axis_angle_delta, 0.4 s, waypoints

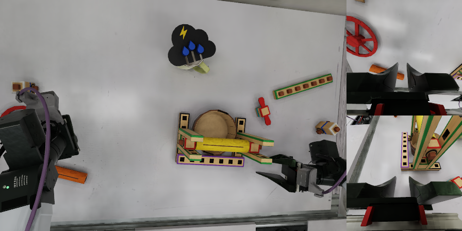R 259 -197 54, 2 96 -27, 100 -3 -2, 39. L 349 382 75, 31 1 -95, 22 -97 6, 23. Camera 449 208 702, -5 -17 -98, 4 -99 16

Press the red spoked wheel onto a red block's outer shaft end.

right position: 0.1 0.0 0.0; rotation: 0.46 -0.48 0.74 0.5; gripper: 3.8
left position: 3.0 5.9 2.2; rotation: 0.33 -0.33 0.89 27.0; gripper: 2.3
